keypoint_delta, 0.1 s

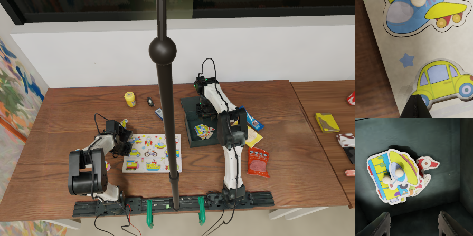R 157 877 599, 14 99 -3, 99 -14 -3, 41. L -258 966 455, 15 96 25, 96 -9 -25, 0. Camera 997, 0 82 57, 100 0 0

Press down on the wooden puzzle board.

R495505501503499500495501502 L500500500
